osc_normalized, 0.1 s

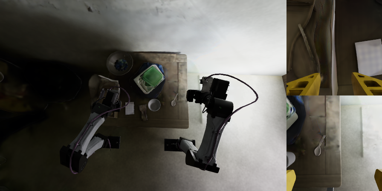R 280 -304 303, 46 0 -89, -1 -100 0, 94. L 248 187 118, 35 -1 -94, -4 -100 -1, 38. Camera 59 -27 1050, 26 3 -96, 4 -100 -2

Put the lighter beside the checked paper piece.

[0.000, 0.000, 0.000, 0.000, 0.000, 0.000, -1.00, 0.044, 0.088, -0.003, 0.023, 0.021, -0.023, 0.20]
